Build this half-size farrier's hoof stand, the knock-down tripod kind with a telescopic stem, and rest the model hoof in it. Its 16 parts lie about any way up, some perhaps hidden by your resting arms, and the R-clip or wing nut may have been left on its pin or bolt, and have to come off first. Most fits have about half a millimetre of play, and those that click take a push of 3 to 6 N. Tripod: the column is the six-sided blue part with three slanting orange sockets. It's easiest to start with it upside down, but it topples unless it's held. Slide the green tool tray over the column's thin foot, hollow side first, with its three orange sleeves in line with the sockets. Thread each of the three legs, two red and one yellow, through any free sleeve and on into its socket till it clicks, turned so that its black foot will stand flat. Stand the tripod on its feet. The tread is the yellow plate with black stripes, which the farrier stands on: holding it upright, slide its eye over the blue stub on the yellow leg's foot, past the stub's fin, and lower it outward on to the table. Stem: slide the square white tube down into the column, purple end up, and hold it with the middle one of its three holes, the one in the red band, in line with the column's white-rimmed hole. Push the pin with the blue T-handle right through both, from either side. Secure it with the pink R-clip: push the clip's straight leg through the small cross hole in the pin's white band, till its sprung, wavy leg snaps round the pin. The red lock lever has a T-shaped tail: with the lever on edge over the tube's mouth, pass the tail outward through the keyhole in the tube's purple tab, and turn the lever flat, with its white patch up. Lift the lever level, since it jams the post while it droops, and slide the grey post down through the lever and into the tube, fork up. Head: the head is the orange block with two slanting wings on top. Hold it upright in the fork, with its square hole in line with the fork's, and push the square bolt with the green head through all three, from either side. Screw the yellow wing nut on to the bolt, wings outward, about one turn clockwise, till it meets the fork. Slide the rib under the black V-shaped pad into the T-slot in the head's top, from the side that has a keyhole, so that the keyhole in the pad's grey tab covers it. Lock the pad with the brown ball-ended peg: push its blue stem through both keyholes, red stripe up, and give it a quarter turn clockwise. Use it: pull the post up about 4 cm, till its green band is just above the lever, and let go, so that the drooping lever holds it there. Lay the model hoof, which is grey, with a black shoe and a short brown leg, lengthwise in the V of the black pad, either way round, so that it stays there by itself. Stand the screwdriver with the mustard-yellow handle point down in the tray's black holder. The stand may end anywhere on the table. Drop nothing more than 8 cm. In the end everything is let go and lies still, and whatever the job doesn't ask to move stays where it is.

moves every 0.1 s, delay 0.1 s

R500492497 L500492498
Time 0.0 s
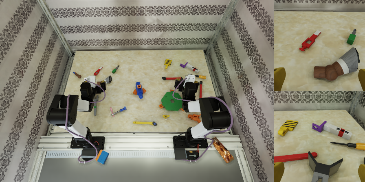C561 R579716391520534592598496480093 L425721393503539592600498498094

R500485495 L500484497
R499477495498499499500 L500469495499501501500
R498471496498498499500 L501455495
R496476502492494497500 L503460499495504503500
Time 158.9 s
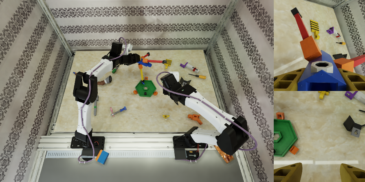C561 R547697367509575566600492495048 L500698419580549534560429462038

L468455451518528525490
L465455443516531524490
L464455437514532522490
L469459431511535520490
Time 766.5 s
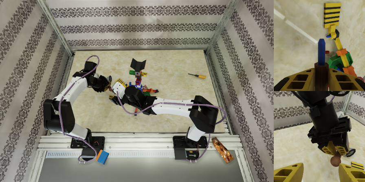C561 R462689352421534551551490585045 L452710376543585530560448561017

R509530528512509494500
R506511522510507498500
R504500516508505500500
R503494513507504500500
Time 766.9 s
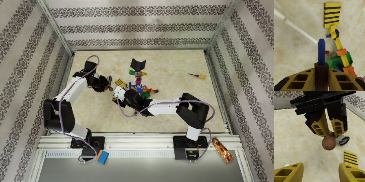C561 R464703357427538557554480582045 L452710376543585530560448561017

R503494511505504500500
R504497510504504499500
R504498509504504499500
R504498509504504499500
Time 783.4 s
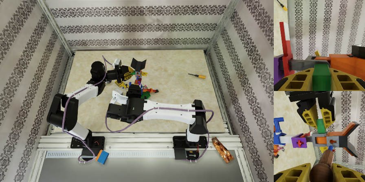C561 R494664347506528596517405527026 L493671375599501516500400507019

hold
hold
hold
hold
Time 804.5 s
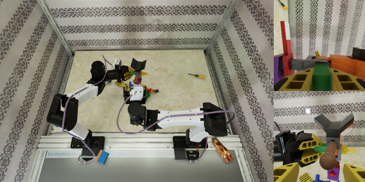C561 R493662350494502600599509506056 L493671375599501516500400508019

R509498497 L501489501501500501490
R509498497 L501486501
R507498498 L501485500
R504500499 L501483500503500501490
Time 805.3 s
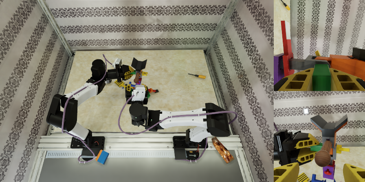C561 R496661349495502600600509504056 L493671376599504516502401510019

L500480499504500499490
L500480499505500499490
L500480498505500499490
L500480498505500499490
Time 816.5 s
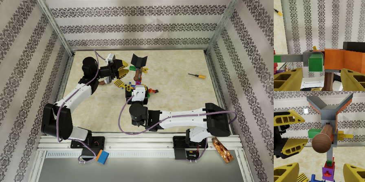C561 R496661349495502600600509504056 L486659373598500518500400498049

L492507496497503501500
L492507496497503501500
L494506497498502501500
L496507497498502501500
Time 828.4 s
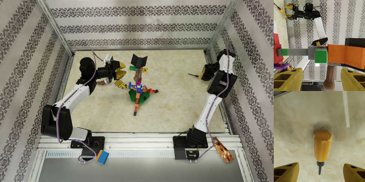C561 R617732413469593518467507406056 L483661372599501516501400500049

R497520501497502499500
R495520501497502500500
R495519502497502500500
R495520501497502500500
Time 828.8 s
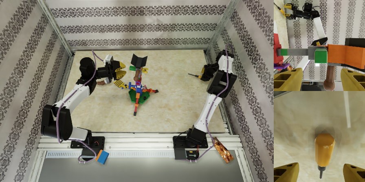C561 R616734414469593519466508406056 L483661372599501516501400500049

R497518500497502500500
R497517499496502500500
R498515499497502500500
R498514499496502500500
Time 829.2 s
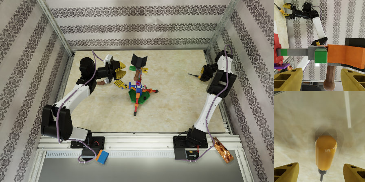C561 R616736414470593519466508406056 L483661372599501516501400500049

R497514498496502500500
R497513498496502500500
R498513498496501500500
R499513497497501500500
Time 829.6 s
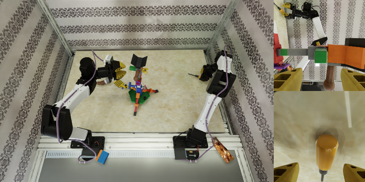C561 R615736415470593519465508406056 L483661372599501516501400500049

R500511497
R501505498
hold
hold
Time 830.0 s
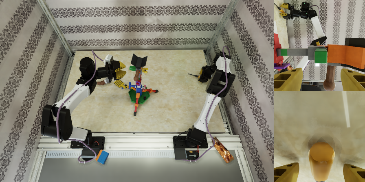C561 R615739414469594517465505407056 L483661372599501516501400500049

hold
hold
R500499499500500500460
R500499500500500500460
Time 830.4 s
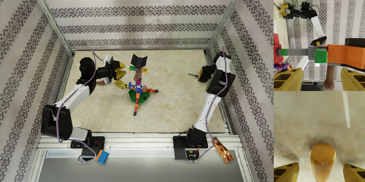C561 R615739414470594517465506407047 L483661372599501516501400500049

R500499500500500500463
R501498500500500500479
R500498500500500500480
R500498500500500500480
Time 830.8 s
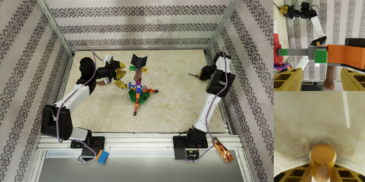C561 R615740414470594517465506407022 L483661372599501516501400500049

R500491500
R500483500
R500476500
R500469500
R499475498
R498482495
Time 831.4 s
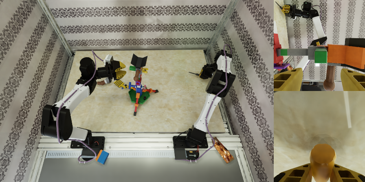C561 R615735415470594519465507407022 L483661372599501516501400500049

R497490494
R498490495
R499490496
R499490497
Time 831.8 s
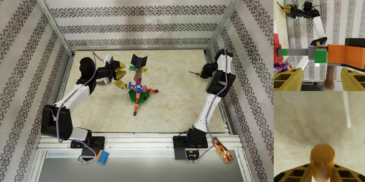C561 R615734414470594517465506407022 L483661372599501516501400500049

R499491498
R500492499
R500494500
R500494501
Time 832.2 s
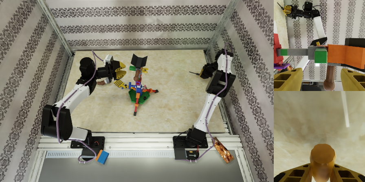C561 R615733414469594516465504407022 L483661372599501516501400500049

R501495501
R501495501
R501496501
R501496501
R501496501
R501496501
R501497501
R500497501
R500497501
R500497501
R500497500
R500497500
R500498500
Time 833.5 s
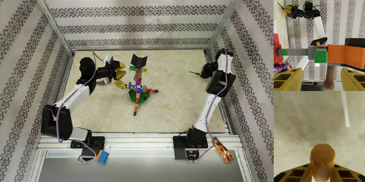C561 R615732414469594516465505407022 L483661372599501516501400500049

hold
hold
R500503500
R500503500
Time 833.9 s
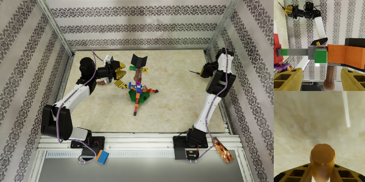C561 R615731414470594517465506407022 L483661372599501516501400500049

R496501501501497500490
R492499503503494500490
R480494507508486499490
R469490510512478497490
R456483516519470496490
R449479521524464496490
R445477521528461496490
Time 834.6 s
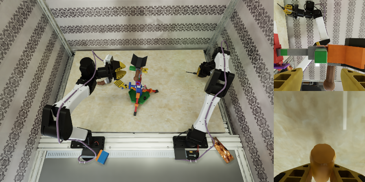C561 R606728414469594518483513402022 L483661372599501516501400500049

R445478520529460496490
R445479516530460496490
R445479514531460497490
R445479511532460497490
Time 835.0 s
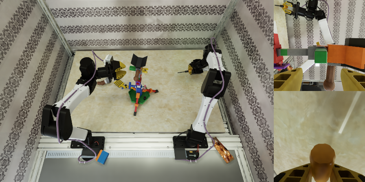C561 R588721415465591525520533407022 L483661372599501516501400500049

R444477510533459497490
R443477507534459496490
R443476504535459496490
R443477499536460497490
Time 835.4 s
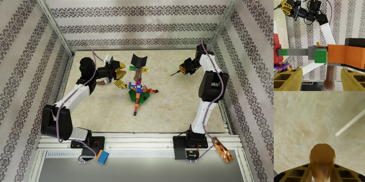C561 R572715413458585531552550431022 L483661372599501516501400500049

R444476497537460497490
R445476494538460497490
R445476492538460497490
R446477488539461498490
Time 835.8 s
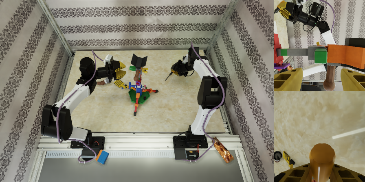C561 R555710406450579536573561469022 L483661372599501516501400500049

R447477485539461498490
R449477481540461499490
R450476480541461499490
R452477476542462500490
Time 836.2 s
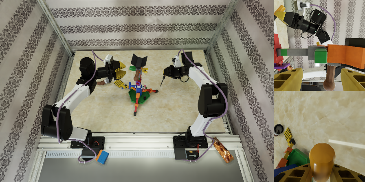C561 R541706396440571537579560514022 L483661372599501516501400500049

R453478473543463501490
R455479469543463501490
R456478468544463502490
R459478465545464503490
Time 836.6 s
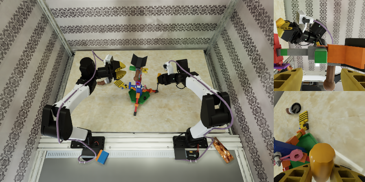C561 R529703383430562535569547556022 L483661372599501516501400500049

R461479462545464504490
R463483463543467504490
R462484466542469505490
R462489477535475506490
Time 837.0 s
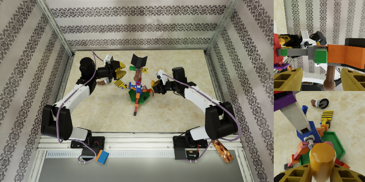C561 R519702368420552530547523586022 L483661372599501516501400500049

R463492487529480506490
R472490498522486506490
R481491504517491506490
R488495506512494505490
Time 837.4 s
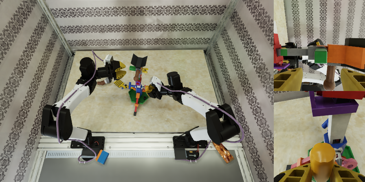C561 R511700362414545526531504595022 L483661372599501516501400500049

R491499504508495504490
R491501503506495503490
R492503502505495503490
R493501501505496503490
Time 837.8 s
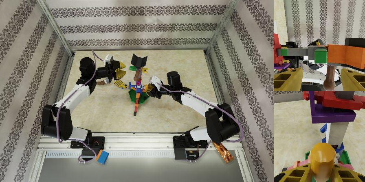C561 R510700363413543527530500596022 L483661372599501516501400500049

R494496501505497503490
R495492502505498503490
R497493502504498502490
R499496502
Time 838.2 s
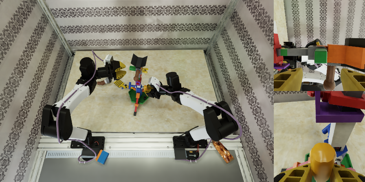C561 R509701363412540525527498596022 L483661372599501516501400500049

R500498502
R500499502
R500499502
R500498502
R501498502
R500498502
R500498502
R500498502
R500498502
hold
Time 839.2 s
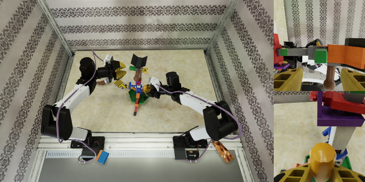C561 R508700363411539525525497597022 L483661372599501516501400500049

hold
R501502500
R501502500
R501502500498501501490
R501502500497501503490
R501503499496501504490
R500504498496500505490
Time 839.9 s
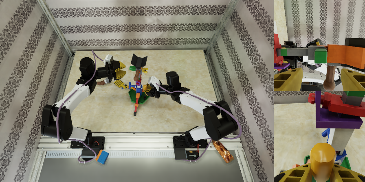C561 R508700364411539525526497597022 L483661372599501516501400500049

R500506498497500505490
R501509497498500504490
R501510495498500503490
R501509495
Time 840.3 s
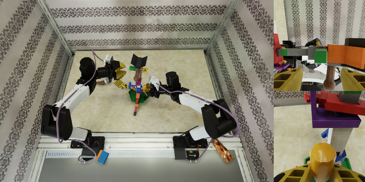C561 R507701364410537524526499597022 L483661372599501516501400500049

R501506496
R501505496
R502505495
R502505495
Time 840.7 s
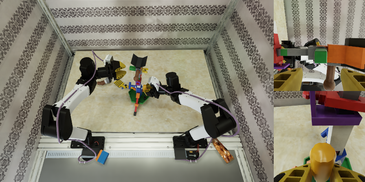C561 R507701364410536525526499597022 L483661372599501516501400500049

R502506495
R502504496
R501501498
hold
